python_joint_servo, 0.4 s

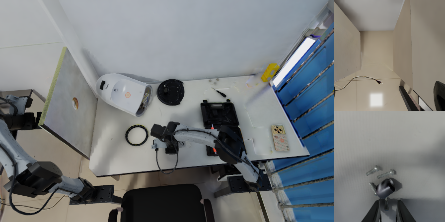R joints 62 130 103 -64 0 -25, 202 -18 17, 0 -2 -100, 100 -5 0, 18. L joints 42 90 110 -89 19 37, 273 568 300, 47 -1 -88, 0 -100 1, 98. Camera -102 15 956, 51 -2 -86, -6 -100 -1
right.servo_j([1.083, 2.269, 1.805, -1.124, 0.004, -0.438])
right.gripper.move(0.018)
left.servo_j([0.725, 1.573, 1.920, -1.546, 0.325, 0.654])
left.gripper.move(0.098)

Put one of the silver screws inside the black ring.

right.servo_j([1.085, 2.272, 1.798, -1.123, 0.005, -0.440])
right.gripper.move(0.017)
